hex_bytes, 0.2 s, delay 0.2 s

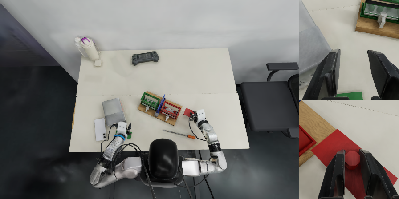R 279 1034 280, -28 58 76, 94 1 34, 16. L -141 993 207, 22 54 81, 97 -3 -25, 32. Camera 1104, 0 94 34, 100 1 0

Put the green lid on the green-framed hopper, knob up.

8947B57978007FD801FFF7577D87BE81D7F67F8904
